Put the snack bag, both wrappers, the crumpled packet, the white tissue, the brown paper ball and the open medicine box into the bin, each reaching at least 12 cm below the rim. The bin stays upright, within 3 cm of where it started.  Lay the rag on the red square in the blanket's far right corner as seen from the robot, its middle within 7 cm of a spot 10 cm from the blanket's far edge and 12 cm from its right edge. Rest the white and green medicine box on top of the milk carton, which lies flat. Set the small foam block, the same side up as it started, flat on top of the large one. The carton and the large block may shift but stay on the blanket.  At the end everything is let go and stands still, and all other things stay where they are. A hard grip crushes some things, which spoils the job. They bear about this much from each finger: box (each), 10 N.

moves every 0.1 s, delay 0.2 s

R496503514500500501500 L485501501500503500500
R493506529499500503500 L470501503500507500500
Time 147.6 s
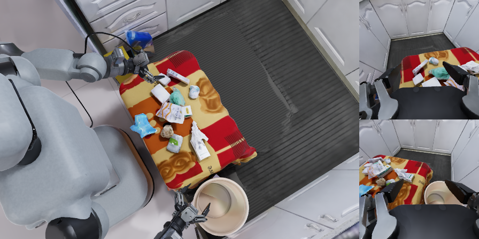C578 R523746235555558560572503431101e393703169 L484744364575560529535501406101e335705352

R490505539500499503500e510498488 L460504505501508502500e463421523
R491503540500499502500e514496483 L459505506501508502500e468424513
R487507539499499503500 L460506504500509502500
R488505540500499503500 L458507506500508503500
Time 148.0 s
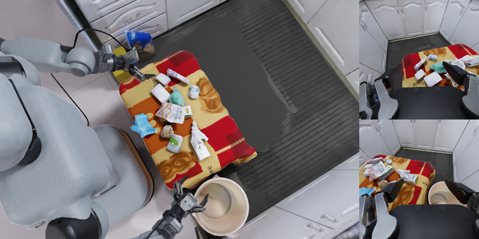C578 R521748245554560559572505430101e395704168 L474743365578559522526500404101e325687356

R490504540501499503500e520511494 L458506509501507503500
R491504539500499503500e533504479 L459505510501507502500
R489506539499498503500 L459504510500506501500
R488505540500498503500 L459505510500506501500
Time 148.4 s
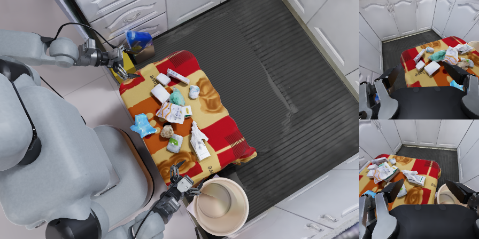C578 R517751259551564558571507430101e403706165 L460744365579560510513500401101e314669348

R487507539499498503500e567500472 L459505509501507502500
R487507539499498503500e568506484 L459505509501507502500
R488506539499498503500 L465504509500506502500
R489507539500498503500 L471504508500504501500
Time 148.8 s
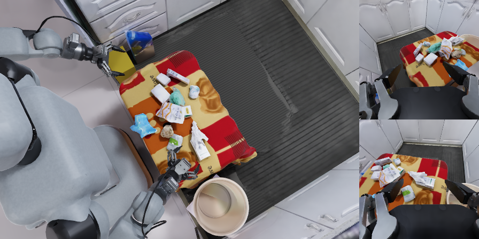C578 R513754273548567557571509430101e425707155 L445745367580560501501500400101e308659338

R490506539500498503500e552519515 L475503507501504501500
R490507537499499503500e552519519 L483503505
R492506537499499502500 L493502504
R491506538499499502500
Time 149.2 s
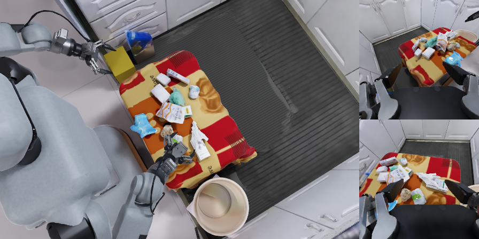C578 R509757288544570557571512430101e446714158 L434746368579561496494501400101e306654333

R490507539499499503500e535521534 Le499504495
R491506539500499503500e533519535 Le499504495
R492506538500499503500
R487506535499499503500
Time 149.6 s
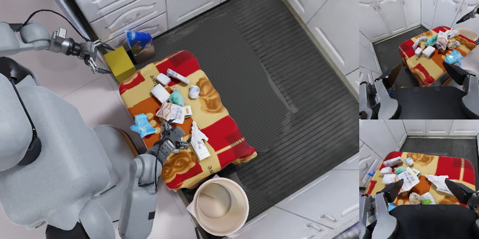C578 R505759302541572556570514430101e459723170 L433746369579562496494501400101e306654332

R483506534499500503500e513516537
R481506533499499503500
R485504522497491499500
R489502511495484496500
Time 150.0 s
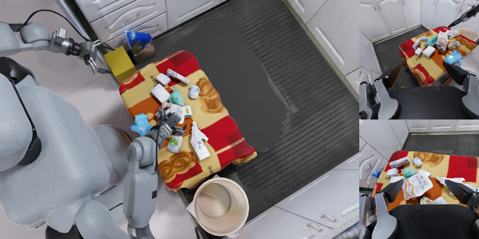C578 R499762316538575555570516430101e467729184 L433746369579561496494501400101e306655332

R497500504494482493500e570466495
R498499504494481493500e569460499
R498499502494481493500
R498499502494481493500
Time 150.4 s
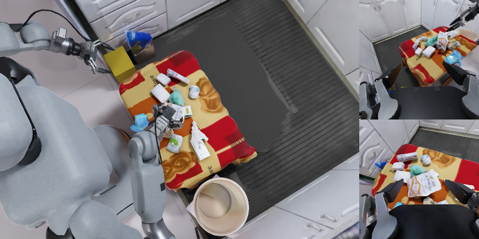C578 R494763320529577557584509446101e485722187 L433746369579561496494501400101e306655331

R497500502494481493500e555450509
R499500501494481492500e552446513
R500500500494481493500
R499500500494481493500
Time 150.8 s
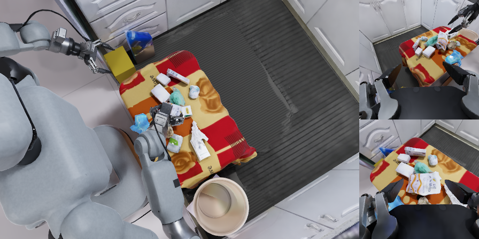C578 R492763321520579558595498470101e506705190 L433746369579561496494501400101e306655331

R500500500494481493500e535445521
R499500500494481493500e532444525
R501499500494481492500
R499500500494481492500
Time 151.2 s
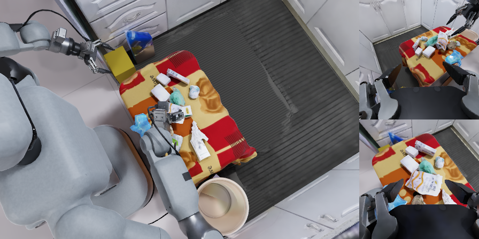C578 R489763321510583556599489498101e521685197 L433746369579561496494501400101e306655331

R499500500494481493500e516453527
R499499500494481493500e513453529
R501499500494481493500
R499500500494481493500
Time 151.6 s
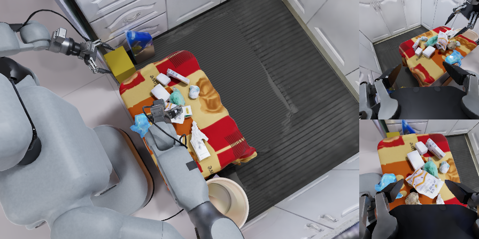C578 R487763321503586551595481527101e528667207 L433746369579561496494501400101e306655331

R500500500494482493500
R498499500494482494500e501456534
R499499500494482494500e498452538
R502499499494481492500
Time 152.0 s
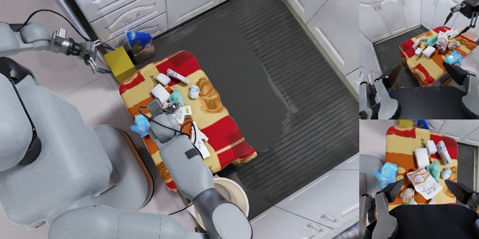C578 R485763320497590543582477553101e531654217 L433746369579561496494501400101e306655331

R501500499495481493500
R498500500495482494500
R499500499495484494500e486462537
R499499500495484494500e484463536
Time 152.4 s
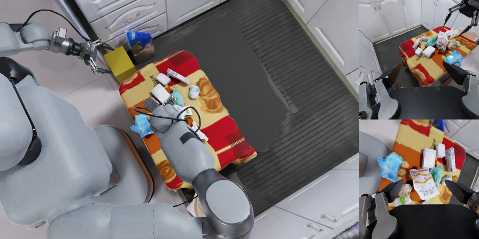C578 R484762320494594535562476575101e529639231 L433746369579561496494501400101e306655331

R504499499497491495500
R504500501
hold
hold
